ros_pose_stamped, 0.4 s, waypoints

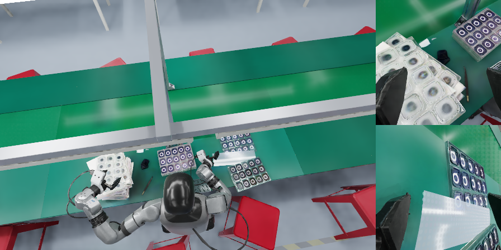R 319 -181 58, 75 -46 -47, 5 -67 74, 80. L 162 348 284, 72 -40 -57, -47 -88 3, 80. Camera -83 -34 1235, 47 0 -88, -4 -100 -2
right_pose: {position: {x: 0.3186, y: -0.1811, z: 0.0580}, orientation: {x: 0.837, y: 0.186, z: 0.369, w: 0.359}}
right_gripper: {position: 0.0798}
left_pose: {position: {x: 0.1616, y: 0.3480, z: 0.2835}, orientation: {x: 0.862, y: -0.207, z: 0.445, w: 0.124}}
left_gripper: {position: 0.0798}

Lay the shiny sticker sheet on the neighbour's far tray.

right_pose: {position: {x: 0.3207, y: -0.1941, z: 0.0400}, orientation: {x: 0.824, y: 0.191, z: 0.324, w: 0.425}}
left_pose: {position: {x: 0.1616, y: 0.3480, z: 0.2836}, orientation: {x: 0.862, y: -0.207, z: 0.446, w: 0.124}}
